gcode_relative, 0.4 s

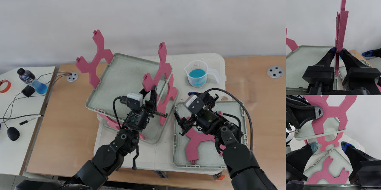R 366 -101 232, 64 72 -27, 76 -64 11, 66. L 398 -9 282, 96 -29 1, -29 -96 0, 8. Camera -3 -203 993, 44 27 -86, 14 -96 -23

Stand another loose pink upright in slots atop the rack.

T1 G91 G1 X0.0 Y0.0 Z0.0 A0.0 B0.0 C0.0 S65.8
T2 G91 G1 X0.5 Y1.0 Z-3.7 A0.6 B-0.4 C-0.2 S33.9
